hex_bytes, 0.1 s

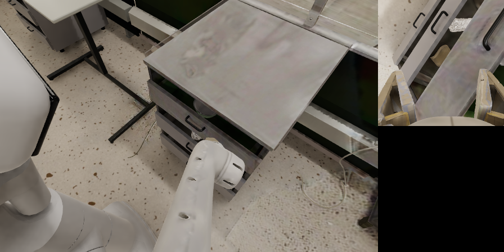R 74 685 302, 2 87 50, 2 -50 87, 99. Camera 577, 0 85 52, 100 0 0

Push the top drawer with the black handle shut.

done
